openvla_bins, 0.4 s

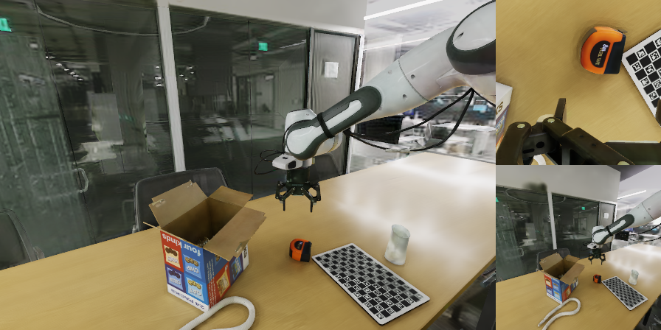R 174 161 843, 4 96 28, 98 2 -21, 88. Camera 608, -3 -95 -30

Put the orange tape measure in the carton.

143 155 140 128 128 128 254
